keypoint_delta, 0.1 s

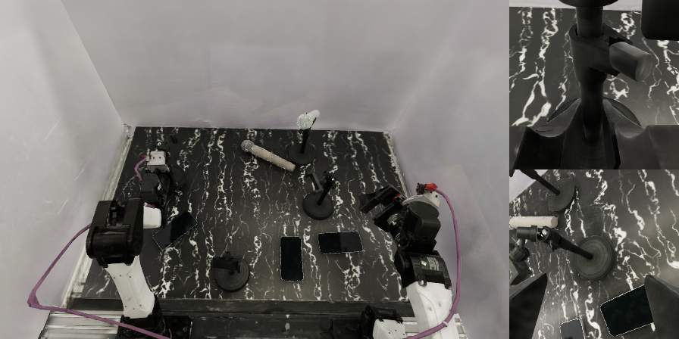R 354 709 372, 9 41 91, 81 50 -31, 91. L -300 853 595, -3 13 99, 100 -2 3, 16. Camera 943, 2 82 57, 100 -2 0

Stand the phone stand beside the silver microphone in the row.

R500500500 L467475507463463501494461499
